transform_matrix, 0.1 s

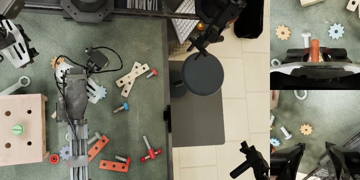R 169 -220 144, -24 -9 -97, 49 -87 -4, 43. L 31 -106 95, -1 -11 -99, -79 60 -6, 19. Camera -2 0 860, -21 -12 -97, -98 2 21
right matrix: 0.839 0.489 -0.240 0.169 0.481 -0.872 -0.093 -0.220 -0.255 -0.038 -0.966 0.144; gripper: 0.043
left matrix: -0.607 -0.794 -0.010 0.031 -0.789 0.605 -0.105 -0.106 0.090 -0.056 -0.994 0.095; gripper: 0.019

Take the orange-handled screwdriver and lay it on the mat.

right matrix: 0.839 0.491 -0.235 0.126 0.487 -0.870 -0.080 -0.172 -0.243 -0.047 -0.969 0.159; gripper: 0.042
left matrix: -0.794 -0.604 -0.066 -0.033 -0.594 0.795 -0.122 -0.092 0.126 -0.058 -0.990 0.126; gripper: 0.000
